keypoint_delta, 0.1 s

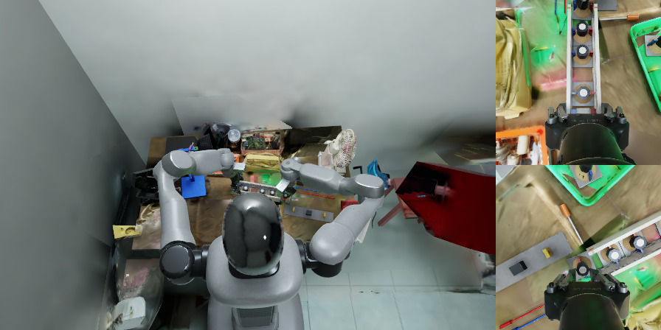R 171 1464 642, 1 100 2, -78 -1 63, 28. L -66 1476 692, 26 96 -5, -20 0 -98, 65. Camera 1502, -2 87 49, 100 2 0

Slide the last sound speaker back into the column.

R497499503479500518521501482 L500500500509500540492500459
